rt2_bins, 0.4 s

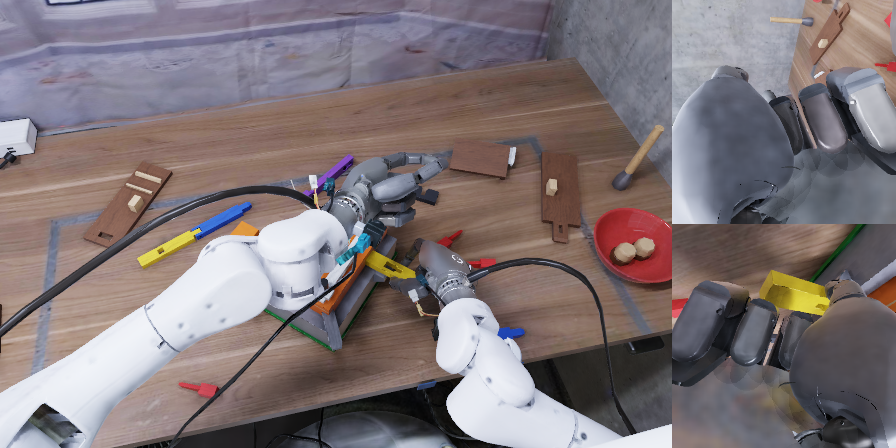R 464 -118 73, 35 36 -86, -67 74 3, 24, tips -30 -141 247, -30 -175 249, -8 -135 151, 11 -139 143, 32 -146 135. L 504 -163 306, 5 -100 6, 69 -1 -72, 26, tips -21 150 239, -20 183 240, 0 141 147, 18 145 139, 35 150 128. Camera 48 86 883, 55 -12 -83, -21 -98 0

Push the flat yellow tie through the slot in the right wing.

0 135 135 128 128 128 128 255 128 128 128 128 128 128 128 128 128 128 128 128 128 128 128 128 128 128 128 128 128 189 128 128 128 128 128 128 128 128 128 128 128 128 128 128 128
